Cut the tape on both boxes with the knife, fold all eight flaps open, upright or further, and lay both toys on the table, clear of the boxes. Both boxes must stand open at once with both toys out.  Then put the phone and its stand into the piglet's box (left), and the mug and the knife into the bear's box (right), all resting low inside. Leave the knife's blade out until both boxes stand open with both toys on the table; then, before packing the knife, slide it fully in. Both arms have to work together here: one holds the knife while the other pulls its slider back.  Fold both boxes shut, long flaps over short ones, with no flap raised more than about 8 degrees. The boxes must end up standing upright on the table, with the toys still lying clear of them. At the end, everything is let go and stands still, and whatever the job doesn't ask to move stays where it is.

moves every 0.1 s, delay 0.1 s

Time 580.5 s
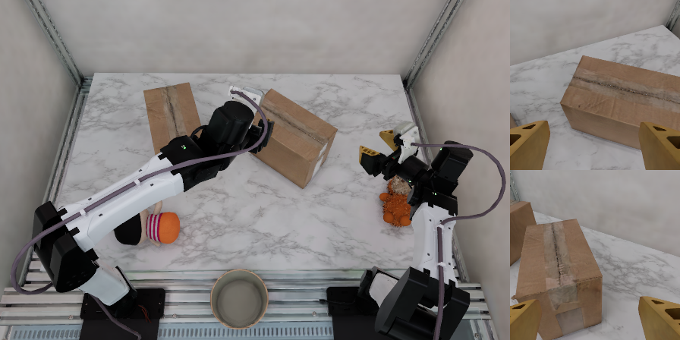C560 R571677377439520577579502562065 L500662382534544583593499463059

L489514491498500506500
L491516492497500507500
L491517493497500507500
L493516494497500506500
L496514497498499504500
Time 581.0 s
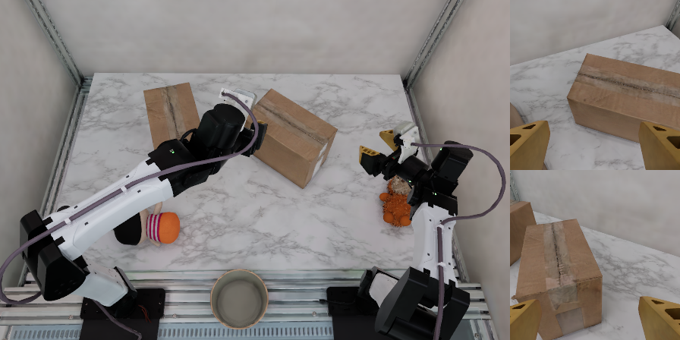C560 R571677377439520577579502562065 L497660379534544583593499463059

L499513501498499503500
L500514502498499503500
L500514502498500503500
L500514502498500503500
L500514501498500503500
L501514501498500503500
L501514501498500503500
L501514501498500503500
L501514501498500503500
L501514501498500503500
L501514501498500503500
L501512501498500503500
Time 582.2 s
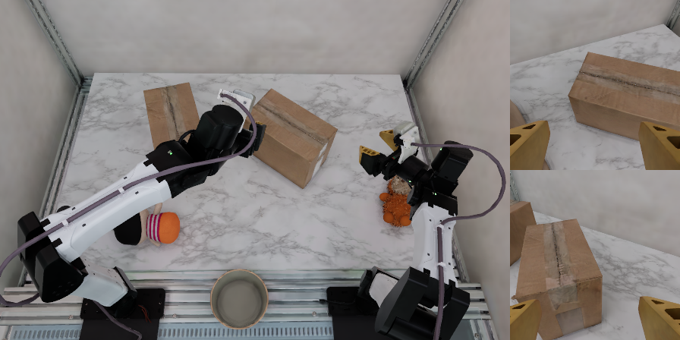C560 R571677377439520577579502562065 L496661378533544583593499463059

L501508501
L501506502
L501506502
L501506501
L502506501
L502506501
L501506502
L501506502
L501506501
L502506501
L502506501
L501506502
L501506502
L501506502
L502506501
L502506501
L502506501
L501506502
L501506502
L501506502
L502506501
L502506501
L501505501
L500504501
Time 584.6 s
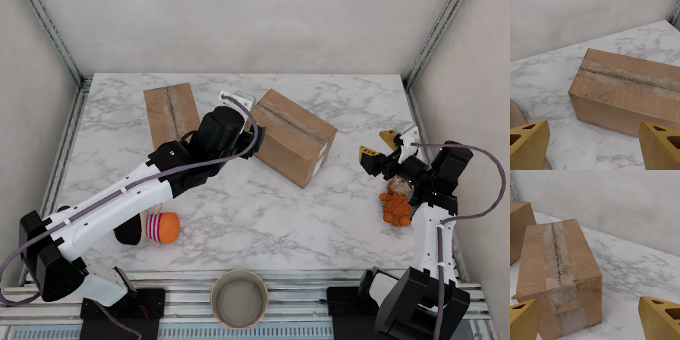C560 R571677377439520577579502562065 L496662378533545583593500463059

done
